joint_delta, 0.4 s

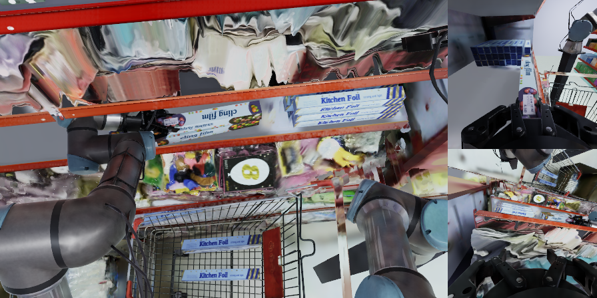R joints 42 -132 94 -76 -68 -34, 321 -391 543, 53 -1 -85, 14 99 7, 87. L joints 69 -48 95 -144 -147 -98, 590 61 66, -24 -81 -54, -96 28 1, 38. Camera 58 162 1226, 32 -16 -94, -45 -89 0

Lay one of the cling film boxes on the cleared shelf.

L503502497503490504462
